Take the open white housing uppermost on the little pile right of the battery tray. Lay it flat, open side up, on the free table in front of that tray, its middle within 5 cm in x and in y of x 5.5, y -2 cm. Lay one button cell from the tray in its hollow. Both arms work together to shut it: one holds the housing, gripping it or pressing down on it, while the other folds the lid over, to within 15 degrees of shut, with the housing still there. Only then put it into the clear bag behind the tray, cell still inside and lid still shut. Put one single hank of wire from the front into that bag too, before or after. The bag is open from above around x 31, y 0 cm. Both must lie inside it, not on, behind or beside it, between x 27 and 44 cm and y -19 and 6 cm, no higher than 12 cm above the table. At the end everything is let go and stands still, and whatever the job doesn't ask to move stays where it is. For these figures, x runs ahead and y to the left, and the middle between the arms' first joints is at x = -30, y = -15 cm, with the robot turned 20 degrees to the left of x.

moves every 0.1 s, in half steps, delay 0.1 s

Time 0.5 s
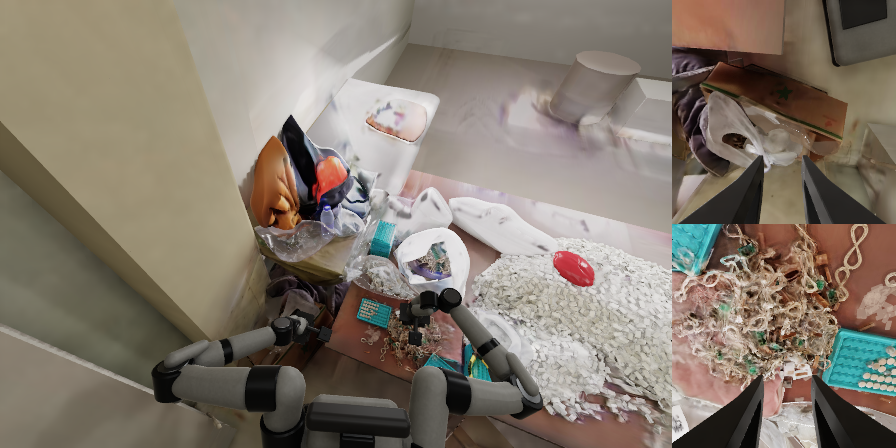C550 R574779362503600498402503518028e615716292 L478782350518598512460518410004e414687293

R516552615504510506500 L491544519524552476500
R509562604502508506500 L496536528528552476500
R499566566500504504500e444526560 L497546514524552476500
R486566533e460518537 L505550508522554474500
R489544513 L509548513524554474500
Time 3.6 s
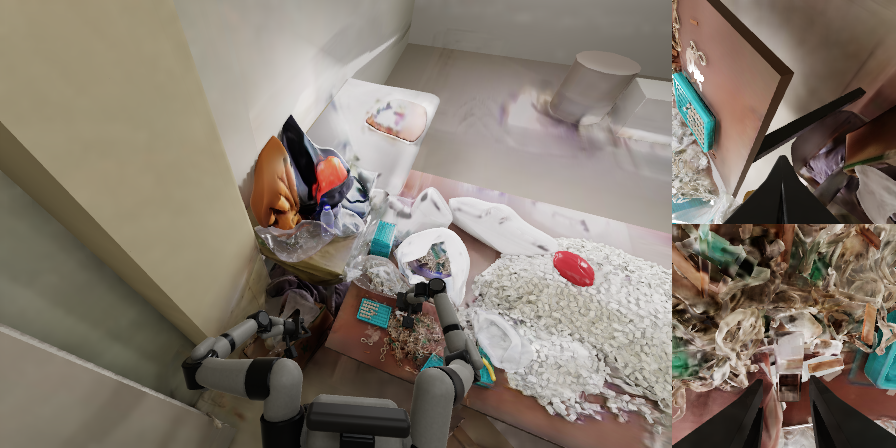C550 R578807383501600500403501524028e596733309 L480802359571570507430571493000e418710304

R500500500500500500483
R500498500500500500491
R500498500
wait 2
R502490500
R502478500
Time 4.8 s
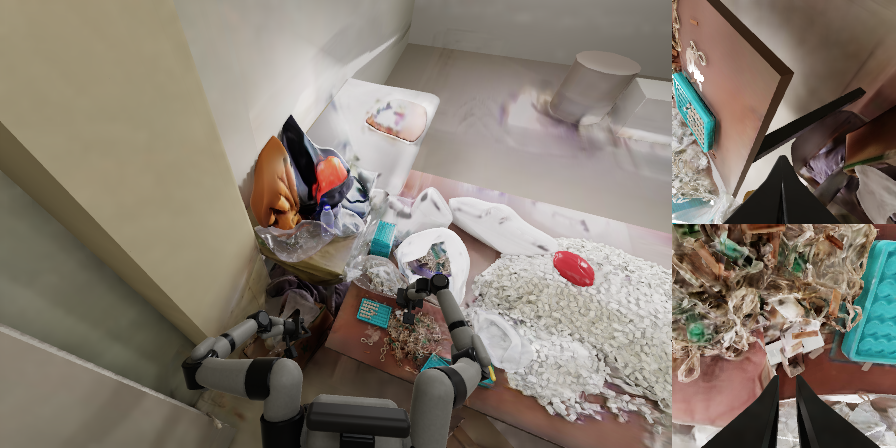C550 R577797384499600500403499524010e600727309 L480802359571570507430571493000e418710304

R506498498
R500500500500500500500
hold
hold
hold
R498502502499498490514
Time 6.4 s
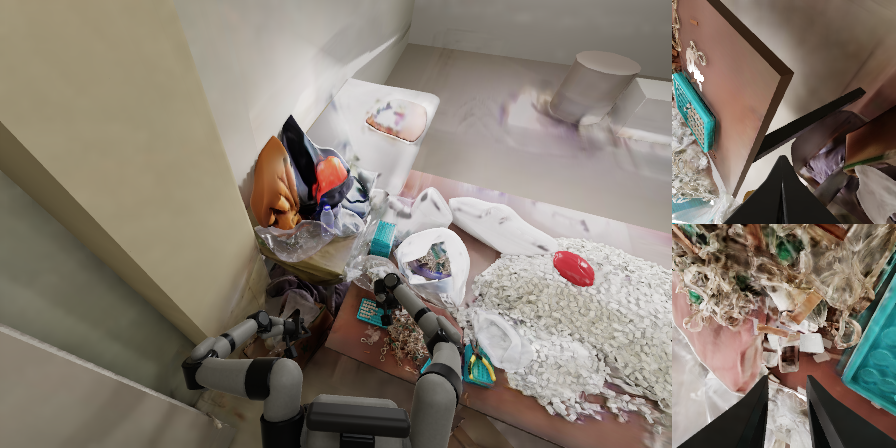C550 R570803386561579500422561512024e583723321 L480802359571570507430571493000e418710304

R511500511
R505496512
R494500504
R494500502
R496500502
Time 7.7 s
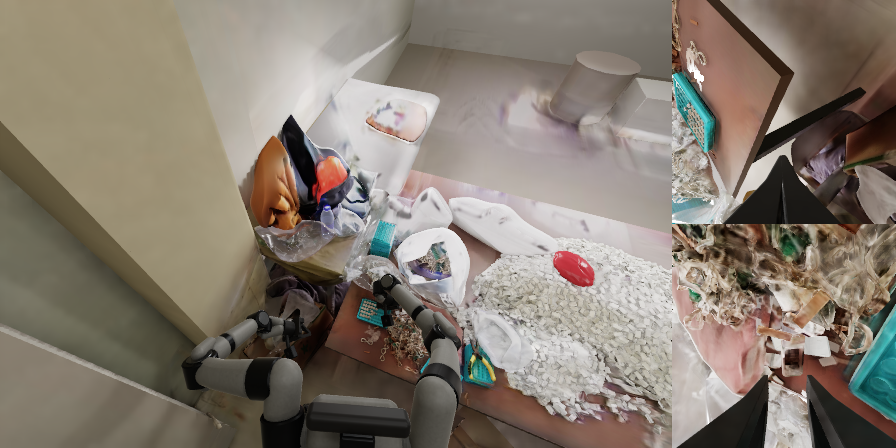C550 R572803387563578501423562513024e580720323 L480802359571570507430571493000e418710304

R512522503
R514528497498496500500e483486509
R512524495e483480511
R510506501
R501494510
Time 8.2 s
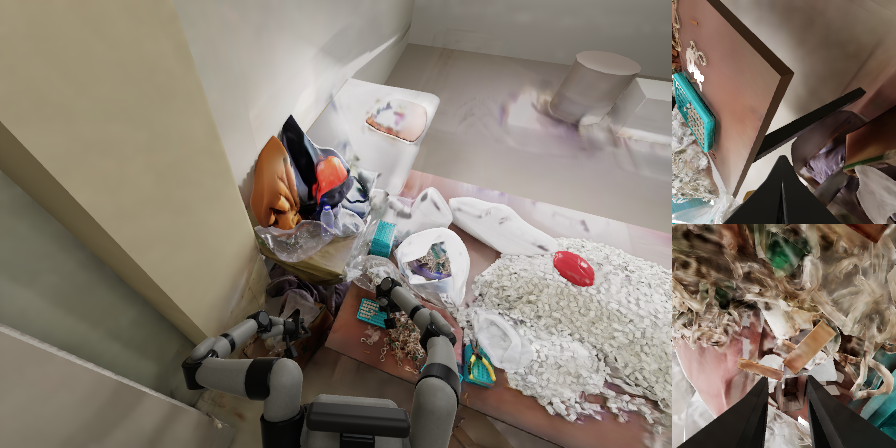C550 R576809387563578501423562512024e578719324 L480802359571570507430571493000e418710304

hold
R498500500500500500487
R502500500500500500487
R502500500500500500493
hold
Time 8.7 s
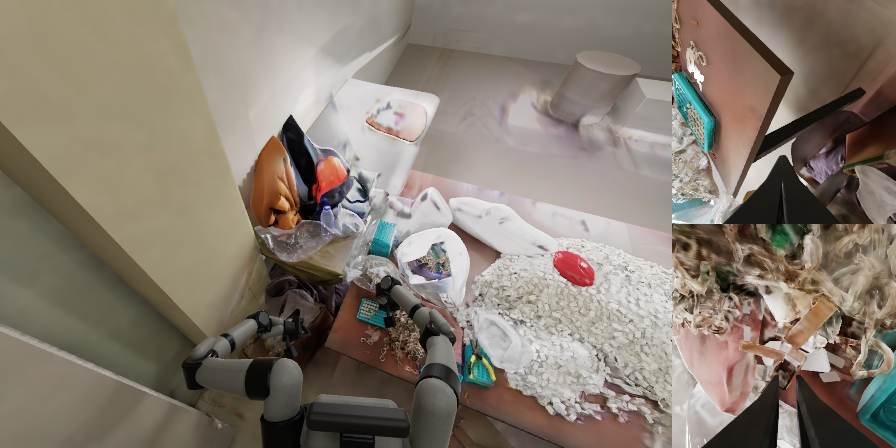C550 R575808388563578502423562512010e577719325 L480802359571570507430571493000e418710304

hold
hold
R502490500
R502478500
R502460500
R508446501e512450503
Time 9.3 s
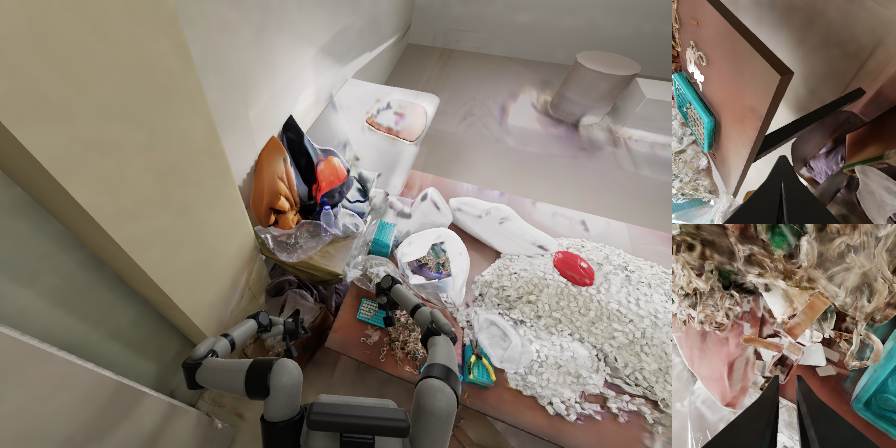C550 R573805388561579502421561511010e578716325 L480802359571570507430571493000e418710304

R512456501e502450506
R511464507
R508482505
R508496497
R504502496
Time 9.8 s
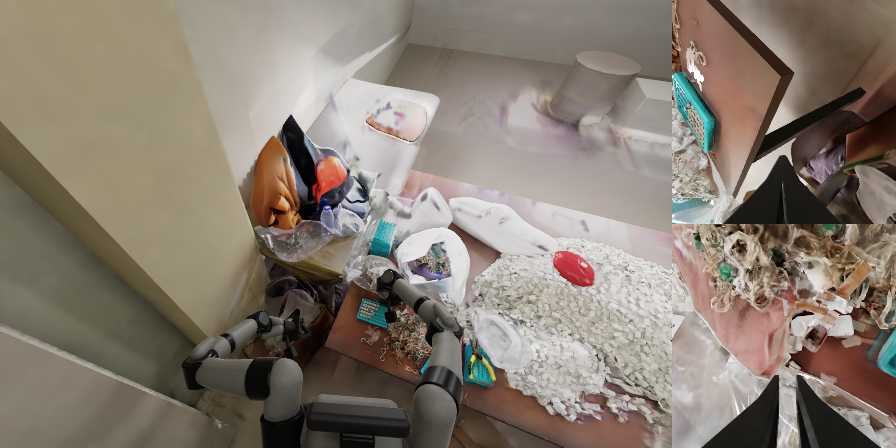C550 R575798389562578503422562512010e580710325 L480802359571570507430571493000e418710304

R504502496
R504500496
R504502496
R504500498
R504500498
R504500498
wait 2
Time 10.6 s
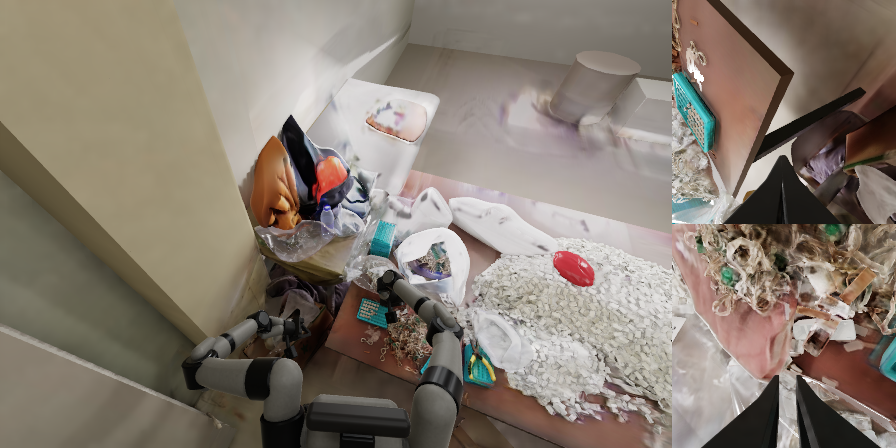C550 R575798388563578502423562512010e580710325 L480802359571570507430571493000e418710304

hold
hold
R500502500503504508515
R500502498505508516515
R504506496510516531509
R506508496513522543500
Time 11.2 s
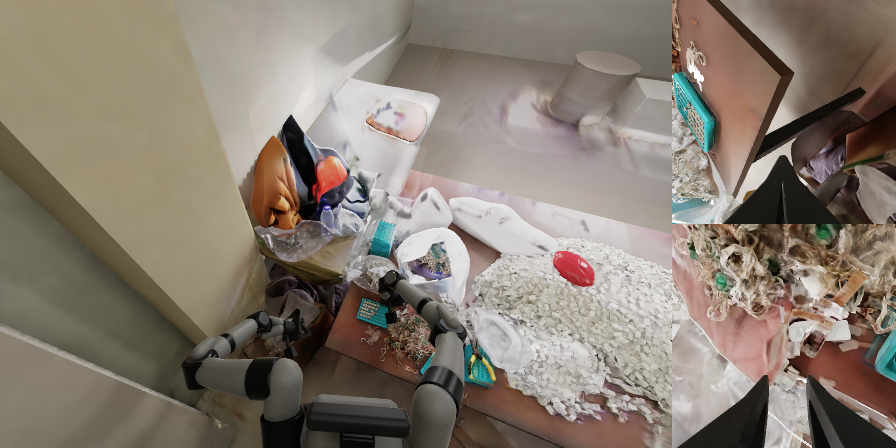C550 R574799387554584502417553518024e585709323 L480802359571570507430571493000e418710304

R514508495515526547500e562484466
R516508495515526547500
R512508495515526547500
R508508495515526547500
R508514495512518533500
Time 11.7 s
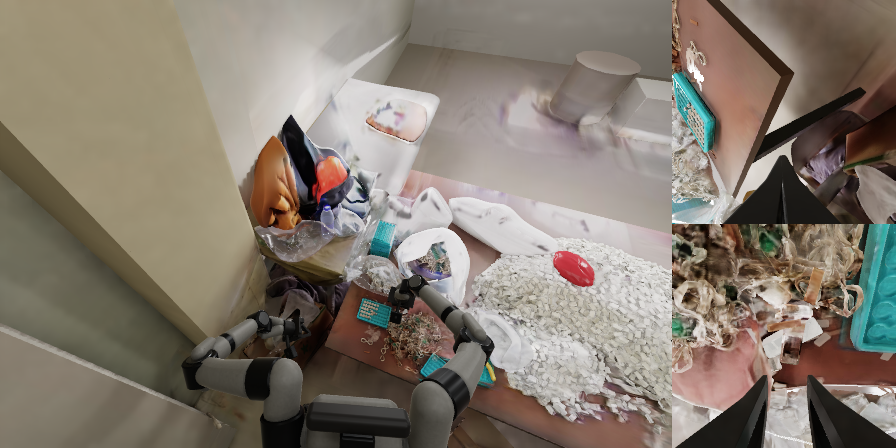C550 R575801387515599507410511542025e597707315 L480802359571570507430571493000e418710304

R508520495508510522500
R500516500503504512500
R496510502
R496504506
R490500507
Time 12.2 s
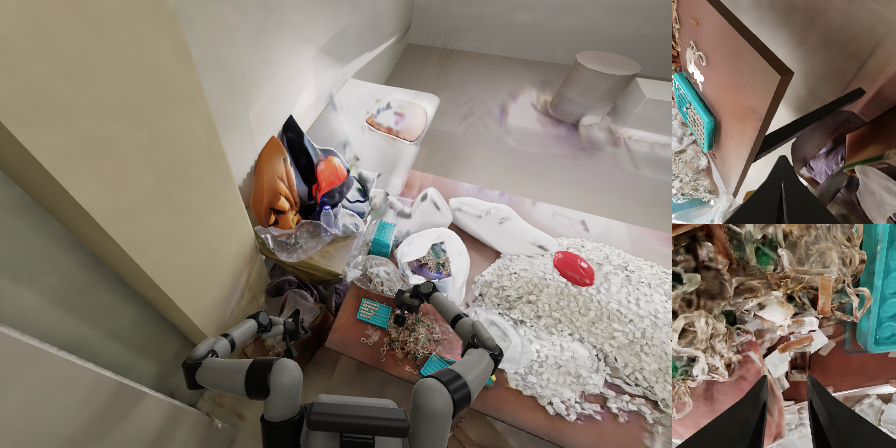C550 R577804385507599508412502547025e601708311 L480802359571570507430571493000e418710304

R490498507
R490498505
R490498505
R492498505
R494498504
R496500502
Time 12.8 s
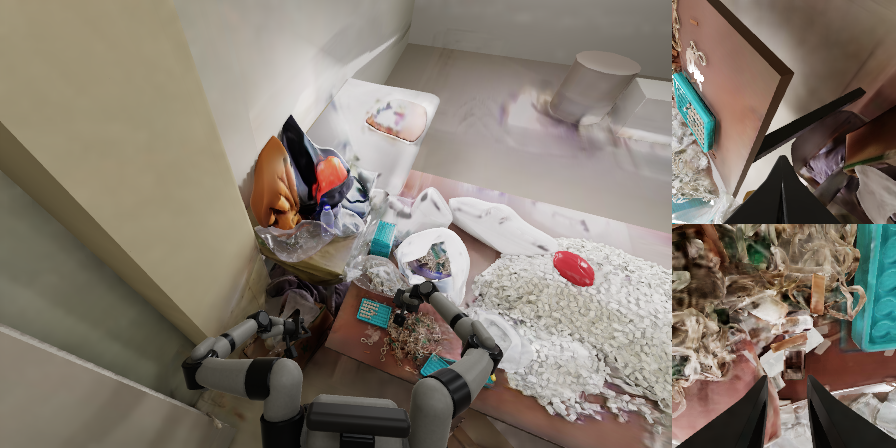C550 R576804386506599509412501547025e601709312 L480802359571570507430571493000e418710304

hold
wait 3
R498506500
R496512500
R494522498
R494528498
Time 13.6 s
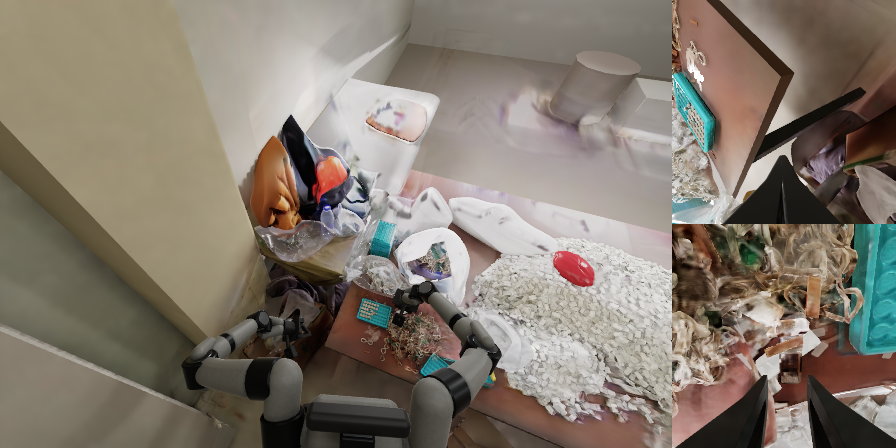C550 R576806386506599509411501546025e600710312 L480802359571570507430571493000e418710304

R498522500
R500514500
R500506500
hold
R500504498500502500486
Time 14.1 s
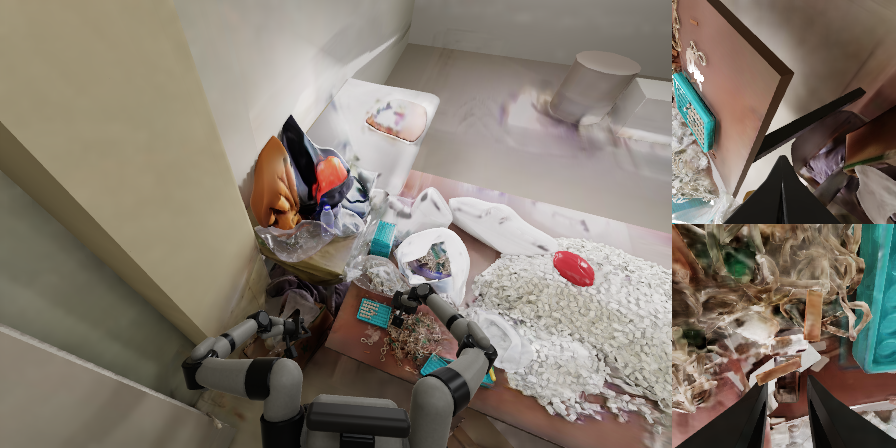C550 R575809386506599509411501546025e599712313 L480802359571570507430571493000e418710304

R500504500500502500486
R498502500500502500492
hold
hold
hold
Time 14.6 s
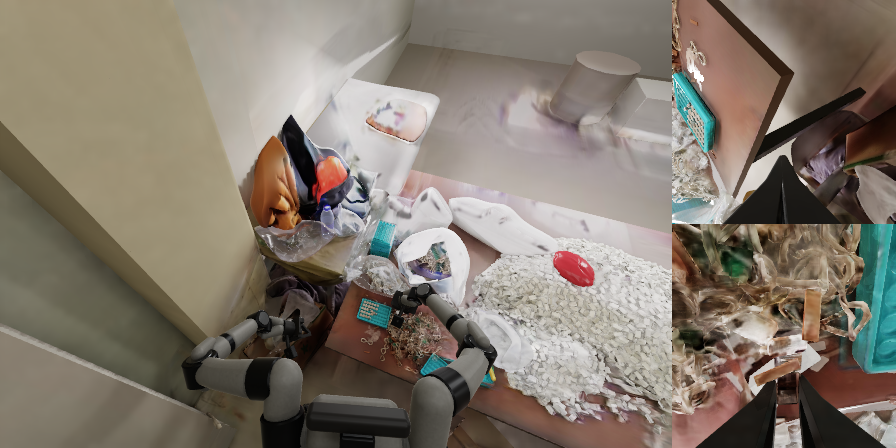C550 R575809386506599509412501547013e599712313 L480802359571570507430571493000e418710304

R502490500
R502480500
R504460504
R515446507
R517450509
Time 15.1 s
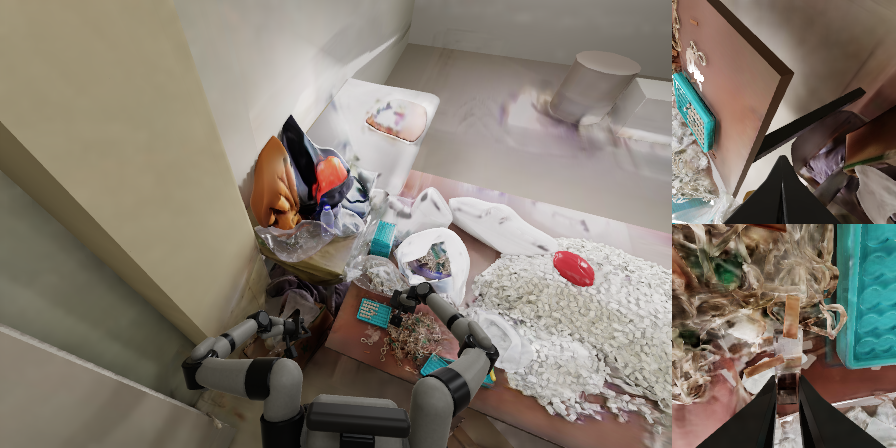C550 R574804387504599509412500547013e600710312 L480802359571570507430571493000e418710304

R514466505
R510484499
R508494495
R508496495
R508498495
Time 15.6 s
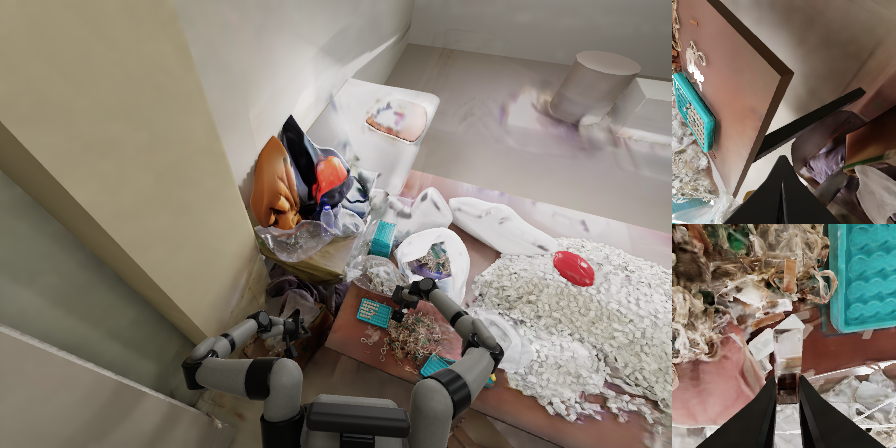C550 R575800388505599510412499548013e601707312 L480802359571570507430571493000e418710304

R508498495
R508498495
R506496498
R502496500
hold
hold
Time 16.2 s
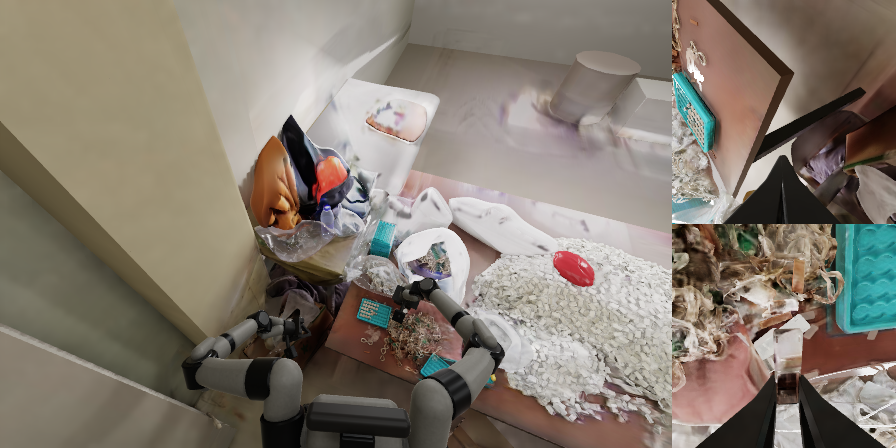C550 R575799387506599509412500547013e602706311 L480802359571570507430571493000e418710304

hold
R483488491500508500500
R467474484500518500500
R428478475500538502500
R403486467500554502500
R380500452496558504500
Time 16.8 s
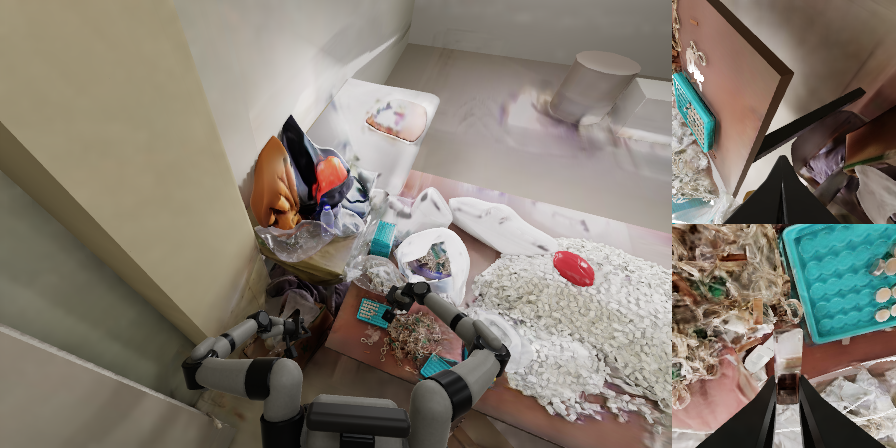C550 R563795382507599508427500568013e602706310 L480802359571570507430571493000e418710304

R374506449496558504500
R366506451498558506500
R358506450498556506500
R364510451496556506500
R368512451496556506500e416576534
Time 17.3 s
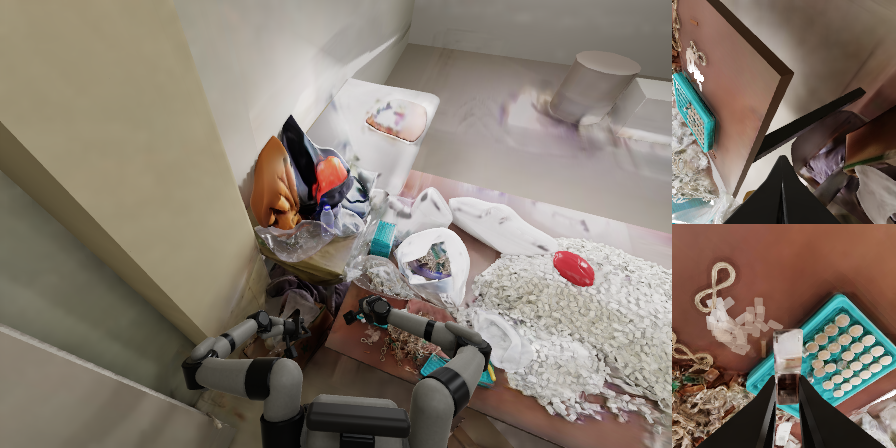C550 R534797370507600502473500596013e593715315 L480802359571570507430571493000e418710304

R395538459498534506500e427576519
R420564467500512506500
R461570481
R479560491
R484534499
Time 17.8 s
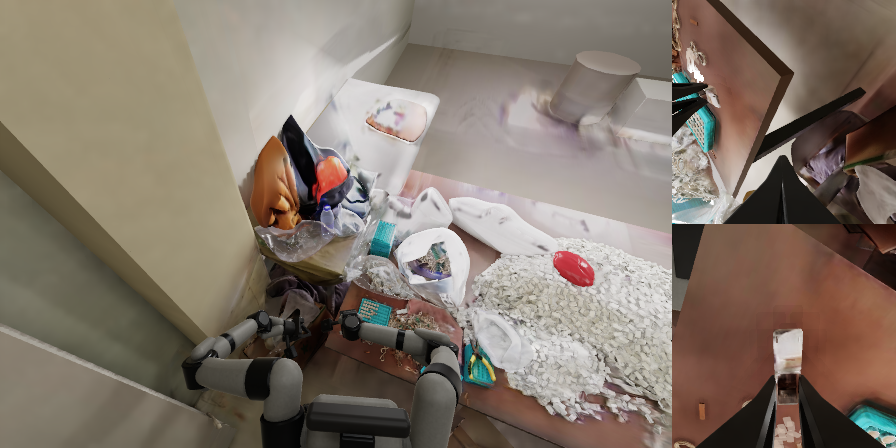C550 R518810362505600499489502599013e581729317 L480802359571570507430571493000e418710304

R484516501
R490506505
R492502507
R494500506502500500515
R494500506502500500515
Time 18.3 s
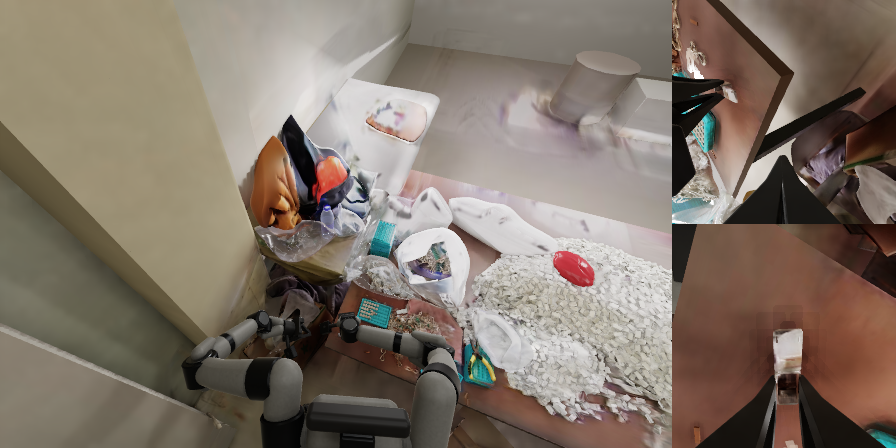C550 R517812362505600499489502599018e579732317 L480802359571570507430571493000e418710304

R494498504502500500509
R494498504
R496498504
hold
hold
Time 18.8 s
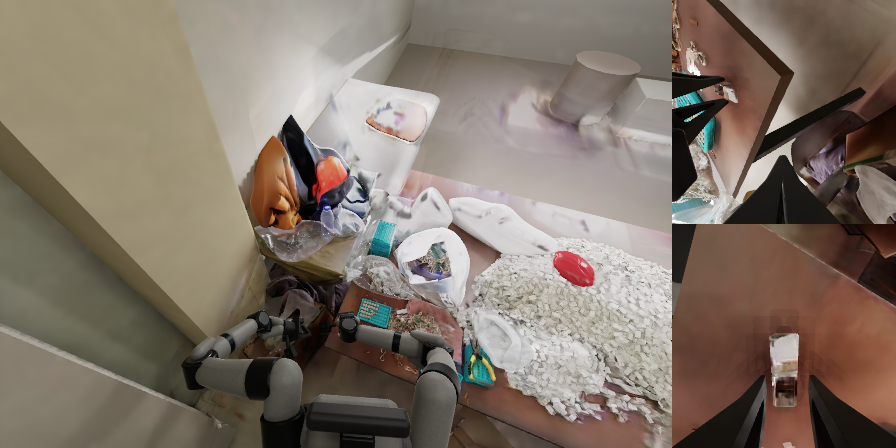C550 R516812363505600499489501599027e579731317 L480802359571570507430571493000e418710304

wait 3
R500480500500506500500
R500458500500512502500
R517430511500522502488
R540420521498532502488
R584448552500538500493
R609480565500536502500
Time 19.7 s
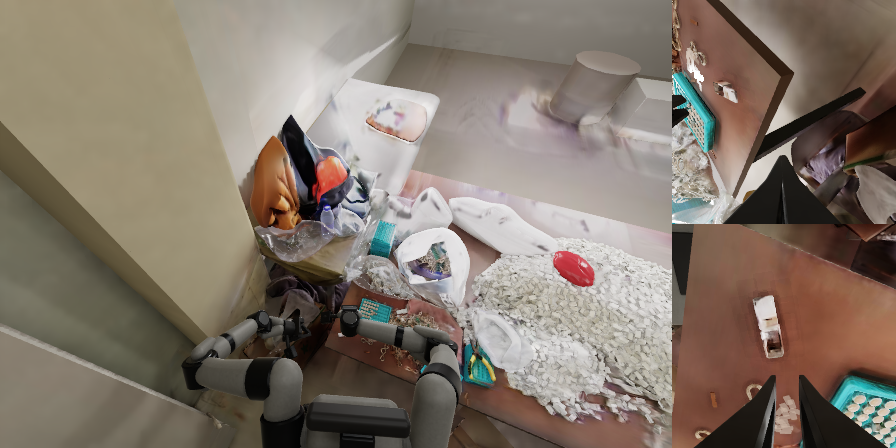C550 R521797369502600502509498600014e582727318 L480802359571570507430571493000e418710304

R627502563496538500500
R626510559494538500500
R602514553496532502500
R583518544496526504500
R545538517496512502500
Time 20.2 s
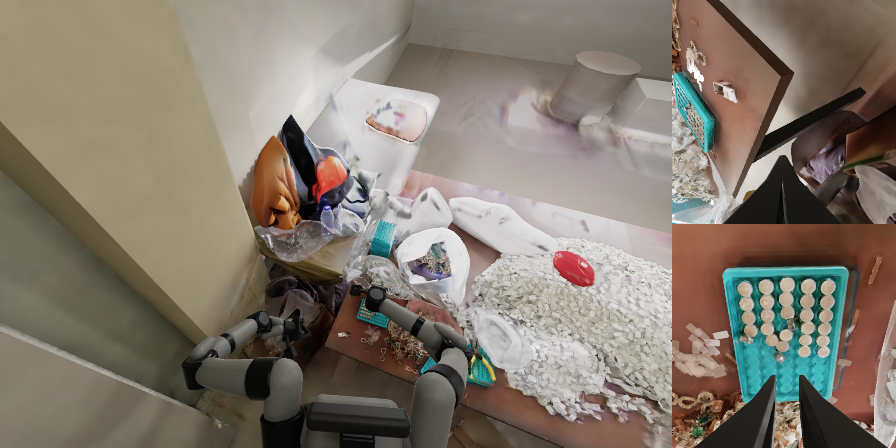C550 R549797386501600501538498592014e589726316 L480802359571570507430571493000e418710304

R518550499
R502542494
R496526498
R496508504
R498500504
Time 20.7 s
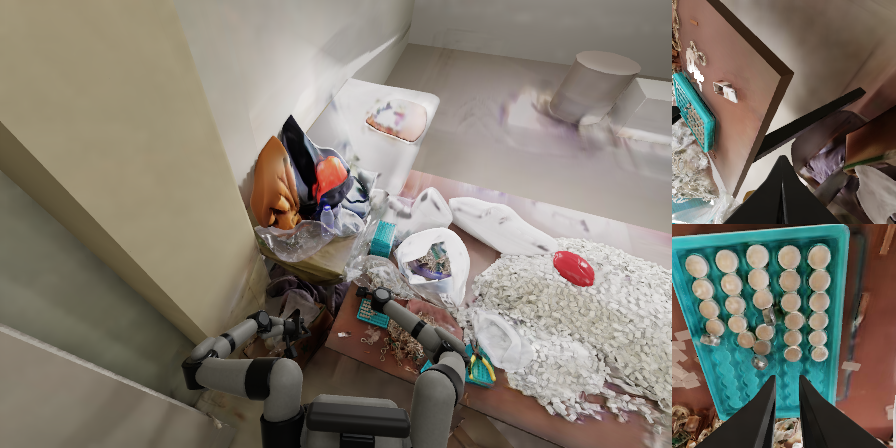C550 R552806385501600499540500592014e588730315 L480802359571570507430571493000e418710304

hold
hold
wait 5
R500504500
R498508500
R496514500498502500500
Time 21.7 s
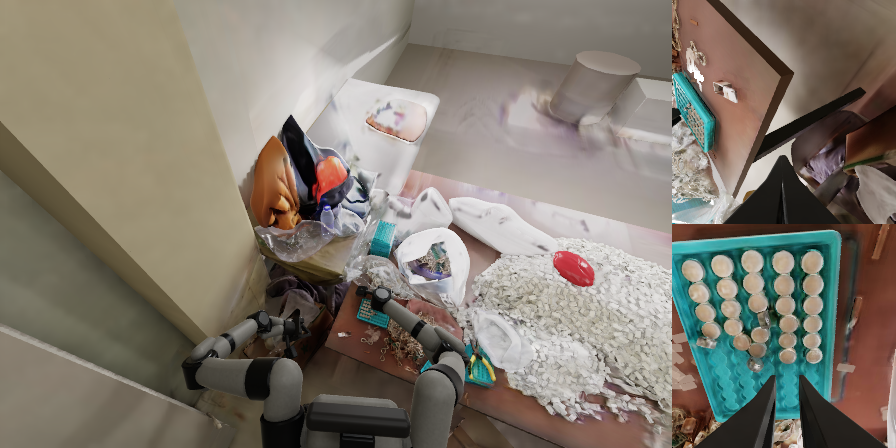C550 R552806386501600500540500592014e587730315 L480802359571570507430571493000e418710304

R492518503
R484512505
R480508507
R484502507
R488500505
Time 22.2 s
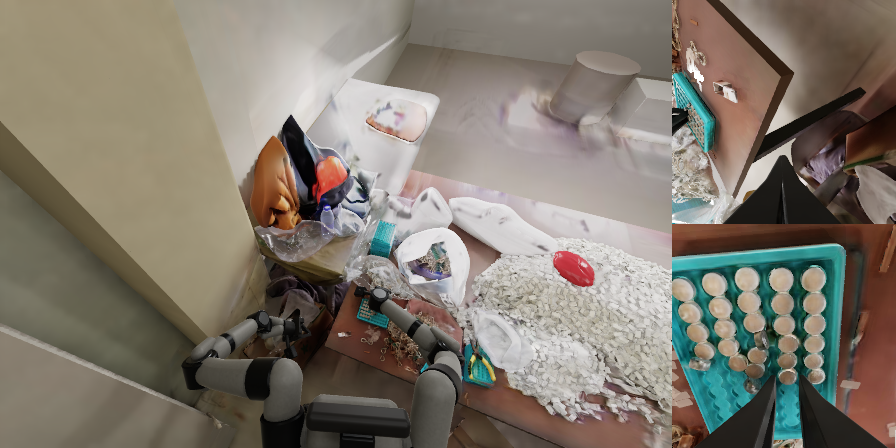C550 R550809387501600499540501591014e585732316 L480802359571570507430571493000e418710304

R494500502
hold
R498500502502500500493
R498500502502500500493
hold
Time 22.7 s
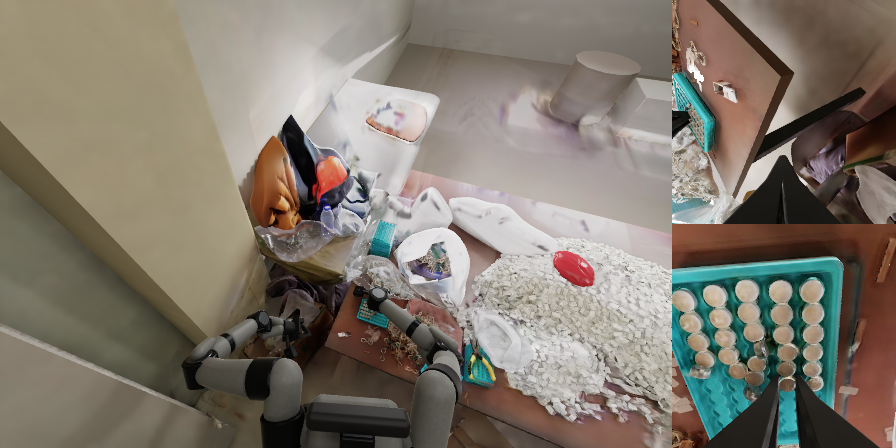C550 R549809387501600499541500591009e584732316 L480802359571570507430571493000e418710304

hold
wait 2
R500486498
R500472498
R502466500
R510468499
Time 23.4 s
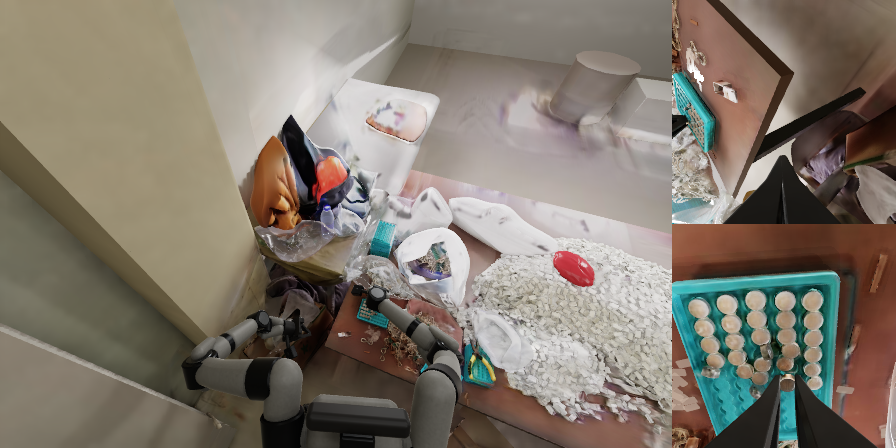C550 R548805388500600501540499592009e584731316 L480802359571570507430571493000e418710304

R510482495
R506494496
R506500494
R506502494
R506502494
R506500494
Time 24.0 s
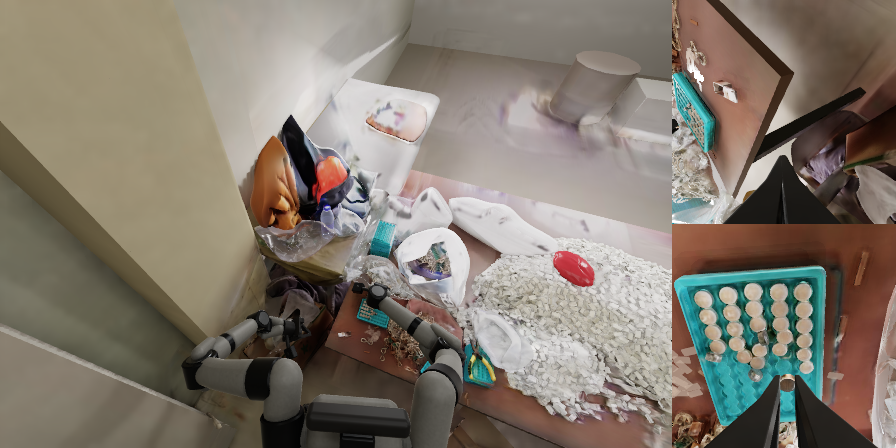C550 R548803388500600501540499592009e585729317 L480802359571570507430571493000e418710304

R506500496
R506500498
hold
hold
hold
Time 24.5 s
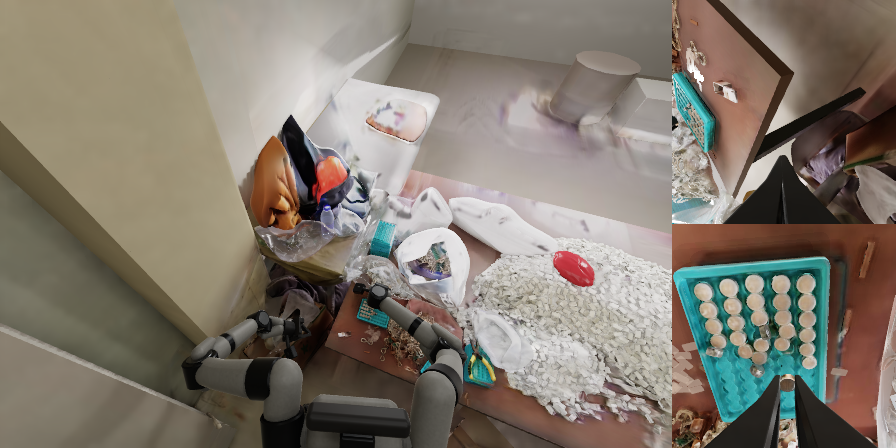C550 R549803387501600500540500591009e586729316 L480802359571570507430571493000e418710304

hold
R483498487500492500500
R468496474500484500500
R436492450498468500500
R419490435500456500500
R407486428502450502500
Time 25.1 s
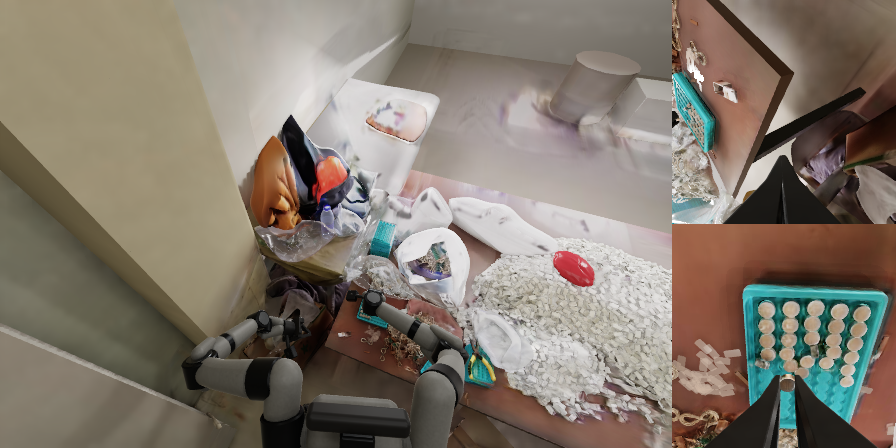C550 R537802377501600498521501598009e587728316 L480802359571570507430571493000e418710304

R409486430502450502500
R424496445502460500500
R433508457502466500500
R450528475502480502500
R467544488502492502500
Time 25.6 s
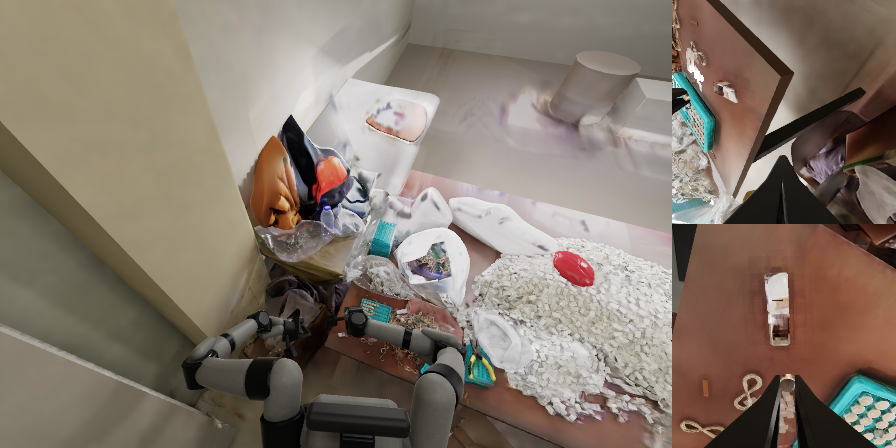C550 R520804362502600498489502599009e585727316 L480802359571570507430571493000e418710304

R484538499
R486522499
R484508503
R486504507
R490502505
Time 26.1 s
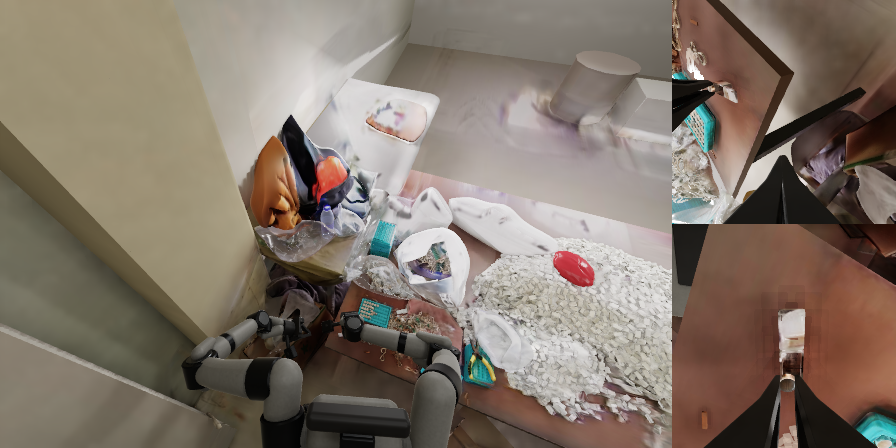C550 R519809361502600498490502599009e583731316 L480802359571570507430571493000e418710304

R490502505
R490500507
R490500507
R492500505
R494500502
R496500502
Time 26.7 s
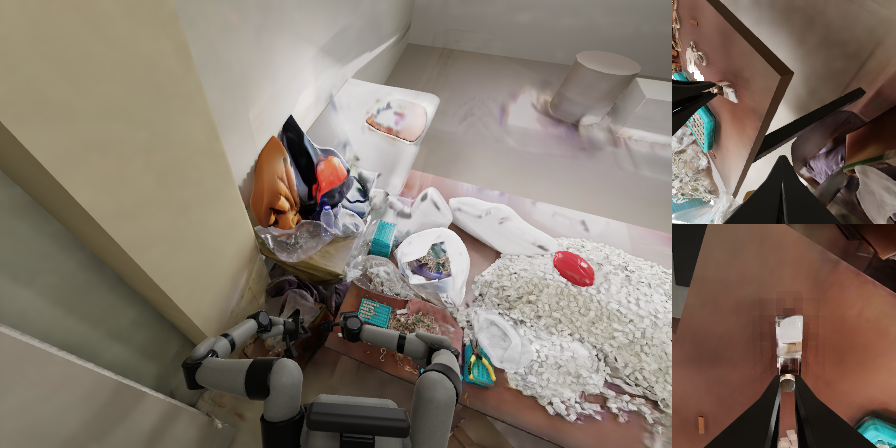C550 R518810362501600499489501599009e582731316 L480802359571570507430571493000e418710304

hold
hold
hold
hold
R500500500500500500515
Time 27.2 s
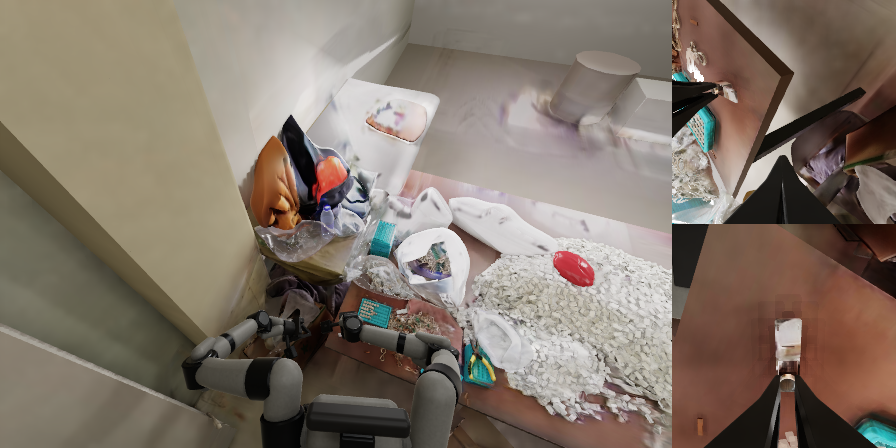C550 R517810362501600499489501599009e582731316 L480802359571570507430571493000e418710304

R500500500500500500515
R500500500500500500510
hold
hold
hold
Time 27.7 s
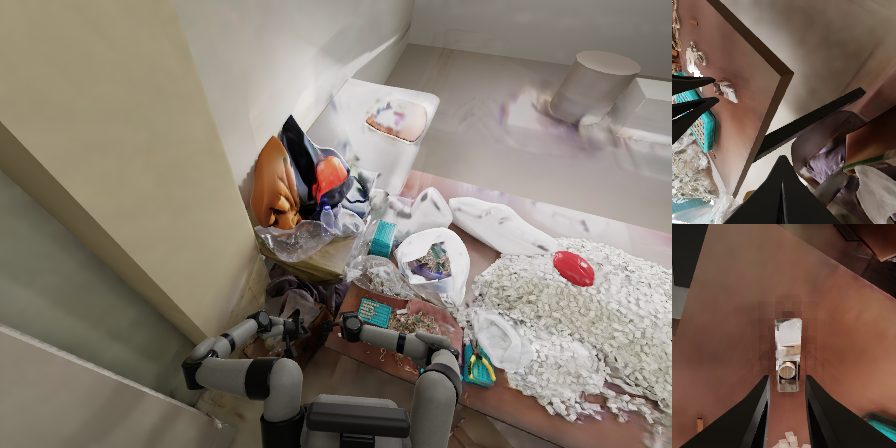C550 R517810362501600499489501599022e584732314 L480802359571570507430571493000e418710304

R502498500499500510500
R504498502497500520500
R514500499495502538500 L514504501502500496500
R522506494492502553500 L528508502502500494500
R529510488490504557500 L558518504501500488500
R529512482488502557500 L587522508503500482500e520572505
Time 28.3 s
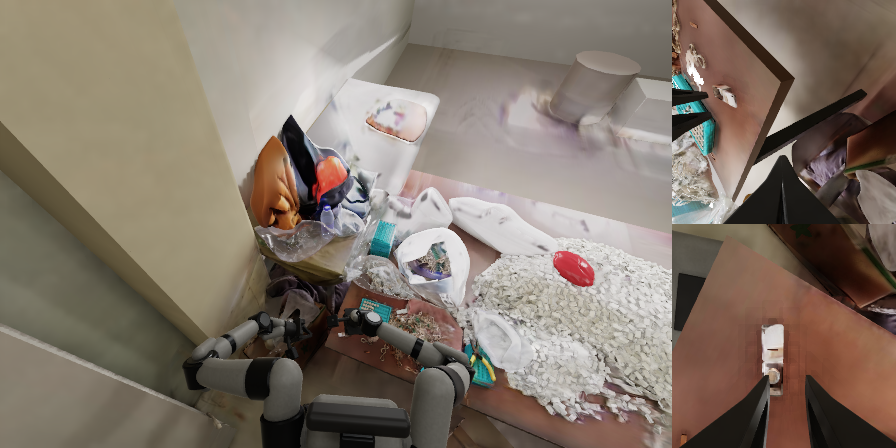C550 R517807364463593497488498599022e593738304 L484804358573568507432573493000e420714304

R519510483490500555500 L595524507503500480500e524580502
R517506489491502551500 L588528496499502480500
R513508489492502535500 L566524493499502486500
R511508489493502521500 L540512503501500492500
R501502492495500510500 L519502507
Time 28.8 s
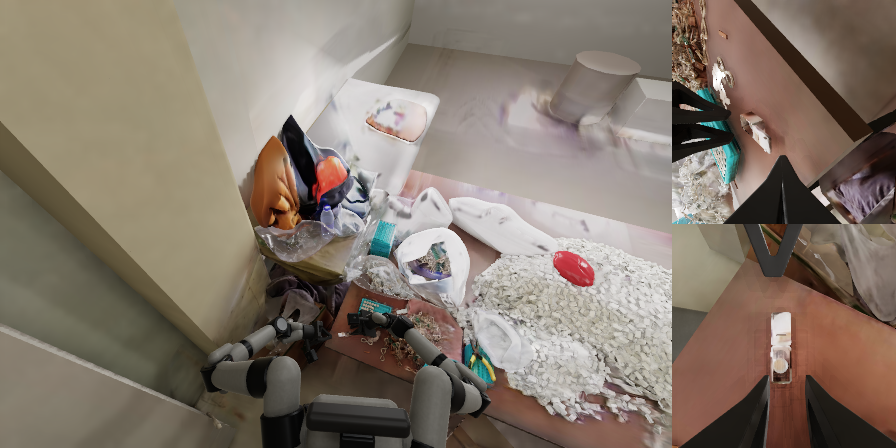C550 R520808362431572493489500599022e600743292 L502809358581558506442581494000e424727305

R504500498 L505500510e502514494
R504500500 L503498508e500512494
R504498498 L504498500
R504498498 L506502494
L504502496
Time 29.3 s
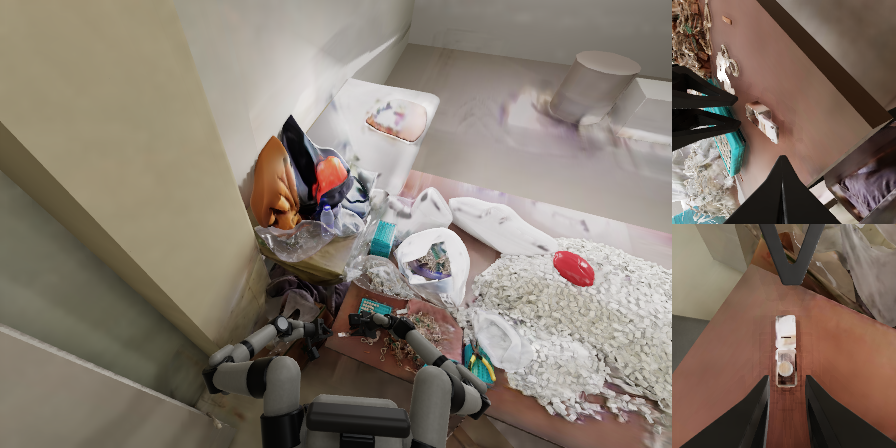C550 R520808362430571492489500599022e600744292 L502808361582557509443582495000e425729305

hold
hold
R502506500 L502500500500500500509
R500510500
R496516502
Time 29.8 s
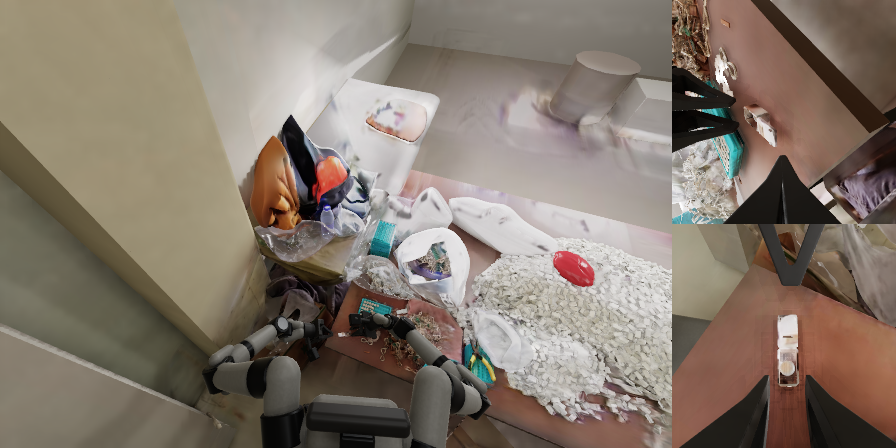C550 R520809362430571492489501599022e600744292 L502808360581557509443582495000e425729304

R494520502502498500500
R492514501 Le497518486
R492510499 Le497520484
R492504499 L498502498
R494502498 L496504496
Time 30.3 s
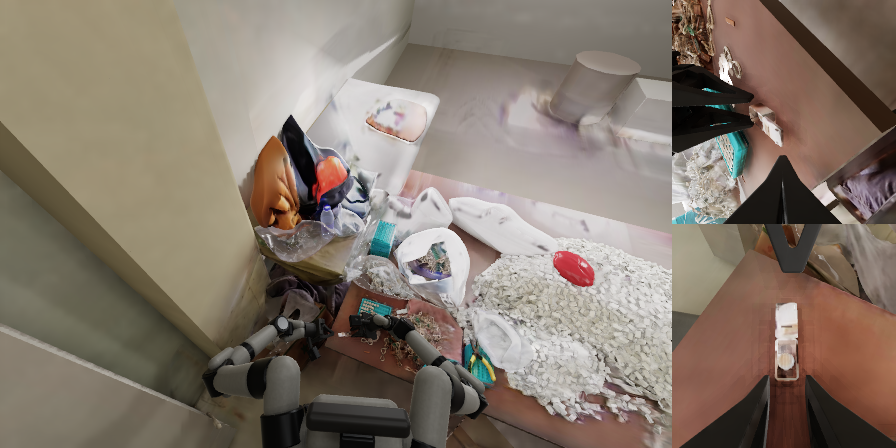C550 R520812362430571492488500599022e599745292 L503808360582557508444582495000e425731303

R494500498500500500495 L500504502
R494500500500500500495 L504508502
R496502500500500500495 L510518501
R494500500500500500495 L518524501
R496500500500500500495 L524516502e513536487
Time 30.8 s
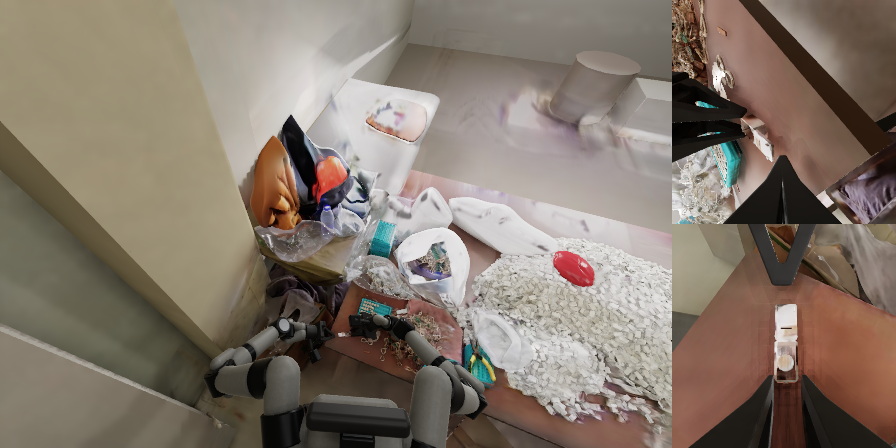C550 R520812363430571492488500599015e599745292 L505812359582557507443582495000e426733303

R498500500500500500495 L526504506e511532487
R500502500500500500495 L524490502
R500502500500500500495 L524480500
R500500500500500500509 L520472503
L516468503
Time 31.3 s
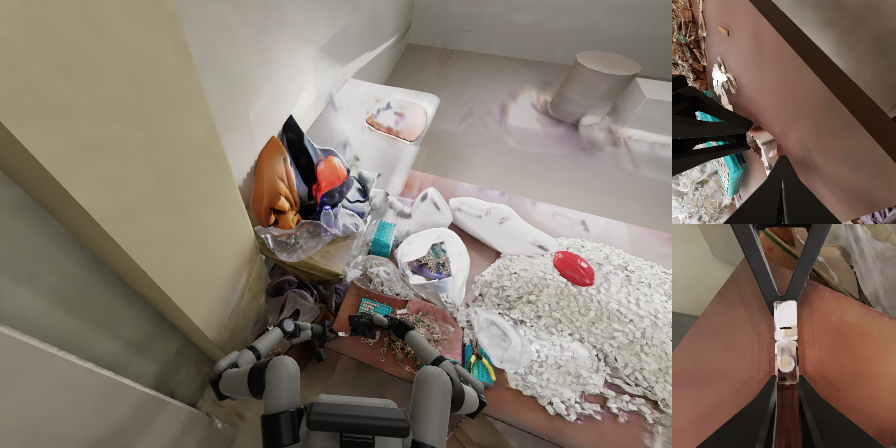C550 R520811363430571492488500599013e598745292 L511810359582557508443582495000e427737302

L517472507
L521476511
L527492508
L530502506
L526512506
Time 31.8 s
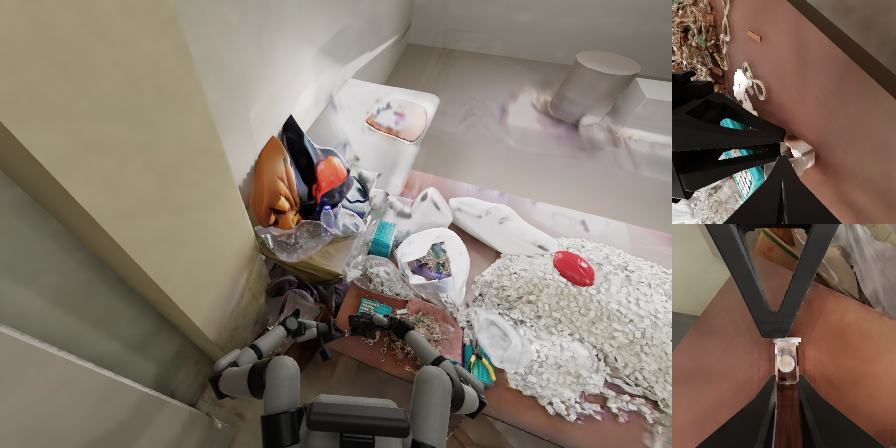C550 R520811363430571492488500599013e598745292 L516807360582557508443582495000e428737303

L516520505
L506522506
L502518502
L500514500
L498514500
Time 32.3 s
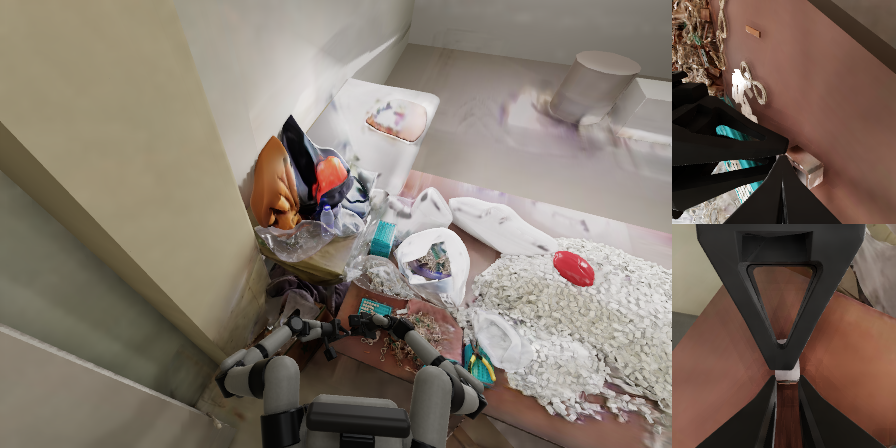C550 R520812363430571492488500599014e598745292 L519809361582556508444583496000e431739304

L496512500
L496510498
L496510498
L496510498
L496510498
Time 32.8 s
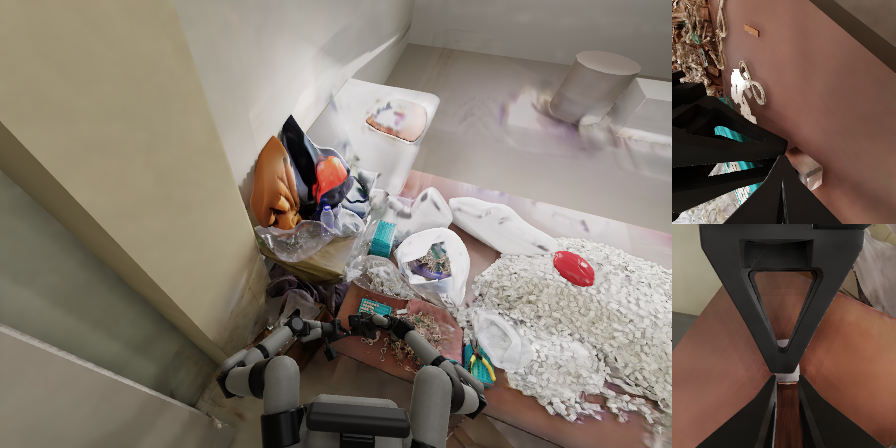C550 R520812363430571492488500599014e598745292 L519810361582556508444583495000e431739304

L496508498
L494510498
L496510498
L496508498
L496508498
L496510498
L496508498
L496510498
L492498499498498504500
L490486499498498506500
L453468493499498510500
L419454492499500512500
R500488500 L380464500499500516500
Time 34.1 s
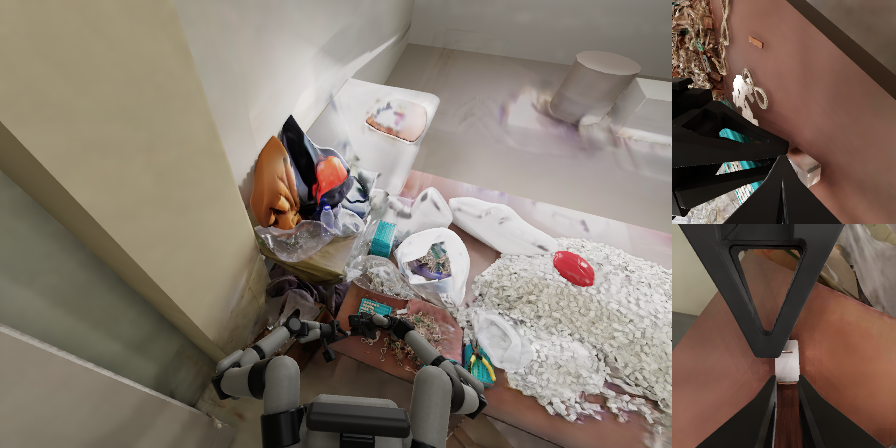C550 R520812363430571492488500599014e599745292 L512806358579560507440580493000e426734302

R500476500 L362474502501500518500
R505442514498522498500 L366482501501498514500
R518414531498544496500 L376484501501500512500
R528420560500560494500 L414488504501500508500
R540442581499570492500 L440492504500500506500
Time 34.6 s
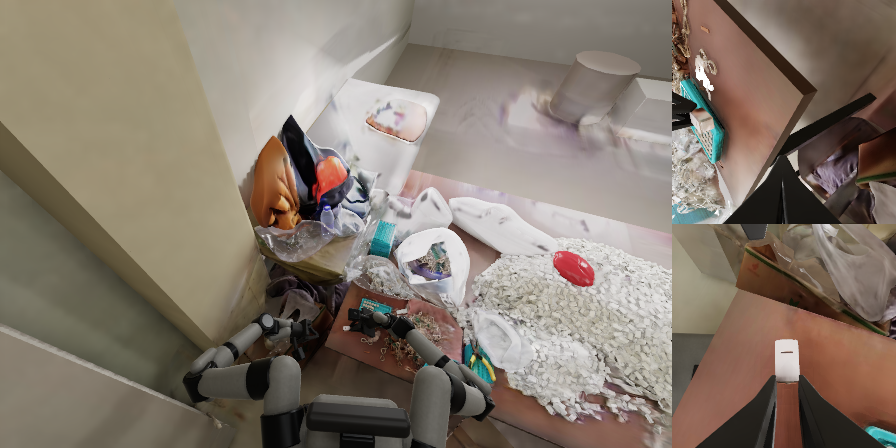C550 R521797368431572508514502599014e600744291 L483803357571570507430571492000e417720299

R541468595497574492500 L474492506
R531478604498572496500 L492490507
R530480612498572498500 L497492508
R534482614498572496500 L497492508
R530484612498572498500 L496490506
